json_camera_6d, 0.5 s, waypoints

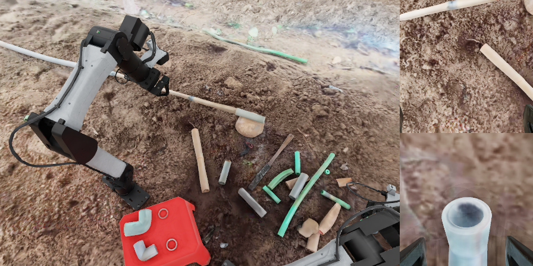R 620 310 789, 10 44 89, 87 39 -29, 67. L -150 -157 739, 28 24 93, 81 47 -36, 98. Camera 1186, 0 -57 -82
{"right": {"position": [0.620, 0.310, 0.789], "rotation": [0.477, -0.810, 0.341, 0.873, 0.392, -0.289], "gripper": 0.067}, "left": {"position": [-0.150, -0.157, 0.739], "rotation": [0.521, -0.851, 0.060, 0.807, 0.469, -0.360], "gripper": 0.098}}

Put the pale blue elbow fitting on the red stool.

{"right": {"position": [0.620, 0.324, 0.802], "rotation": [0.492, -0.792, 0.361, 0.868, 0.412, -0.278], "gripper": 0.067}, "left": {"position": [-0.150, -0.157, 0.739], "rotation": [0.521, -0.852, 0.058, 0.807, 0.469, -0.360], "gripper": 0.098}}
